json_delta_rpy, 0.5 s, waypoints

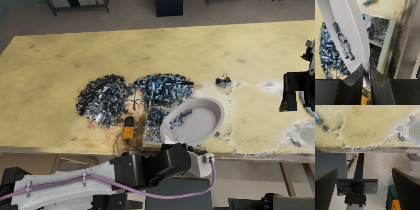R 274 -353 303, 43 1 -90, 2 -100 1, 87. L 180 -10 193, 57 -54 -62, -79 -17 -59, 9. Camera -1 -2 772, 51 12 -85, 6 -99 -10

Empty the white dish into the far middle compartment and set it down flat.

{"right": {"position": {"x": 0.1, "y": 0.0, "z": 0.1}}, "left": {"position": {"x": -6.3, "y": -4.9, "z": -24.8}, "rotation": {"roll": 1.3, "pitch": 3.2, "yaw": -5.1}, "grip": 0.00}}
